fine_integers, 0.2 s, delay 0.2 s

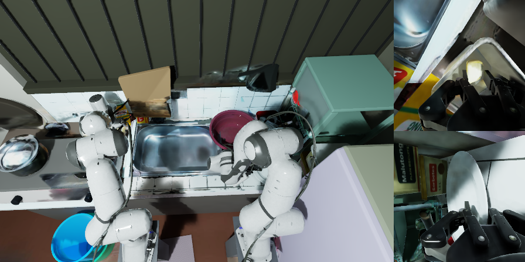R 332 -393 130, 1 -91 -42, -7 42 -90, 28. L 648 516 159, 3 -1 -100, -53 85 -2, 40. Camera -145 -4 1338, 54 -2 -84, -4 -100 -1
33150,-39306,12980,948,-26205,16721,2830,64804,51596,15900,-8659,29884,-235,3951

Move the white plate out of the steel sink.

32808,-39087,12755,1000,-26396,16341,2776,64798,51622,15828,-8604,29791,-179,3841
